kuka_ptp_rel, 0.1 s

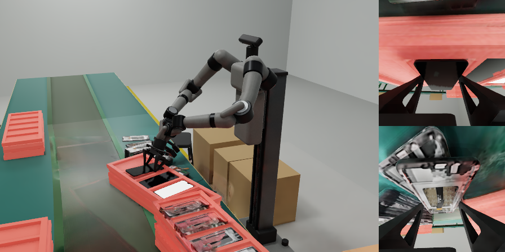R joints -31 35 -55 -99 -81 -20 -64, 486 -91 41, 41 -9 -91, 23 97 1, 76. L joints -41 35 -50 -90 -75 -21 -64, 563 146 107, 47 17 -87, -34 94 0, 76. Camera 929 1630 860, -33 -88 -34, -94 35 0

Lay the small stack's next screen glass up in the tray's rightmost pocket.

R: PTP_REL {A1 -0.31, A2 0.33, A3 0.02, A4 -0.63, A5 0.63, A6 -0.04, A7 -0.27}
R: GRIP(60.1)
L: PTP_REL {A1 -0.29, A2 -0.58, A3 0.40, A4 1.23, A5 0.89, A6 -1.38, A7 -0.08}
L: GRIP(60.0)
